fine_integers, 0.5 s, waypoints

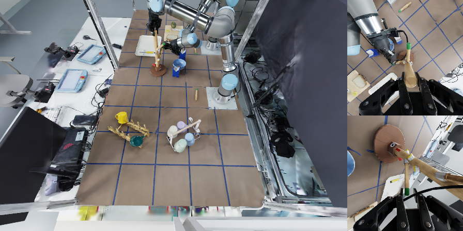R 527 -34 220, 76 -38 -53, 64 37 67, 34. L 591 33 382, 0 2 -100, 64 77 1, 35. Camera 447 1137 1015, -2 -49 -87, -100 -1 3
52690,-3368,22001,13483,16553,2631,3437,59120,3345,38204,-10733,-29492,-241,3487

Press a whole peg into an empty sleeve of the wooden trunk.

50181,-2160,27379,13479,16538,2622,3447,59106,3320,38200,-10735,-29490,-232,8
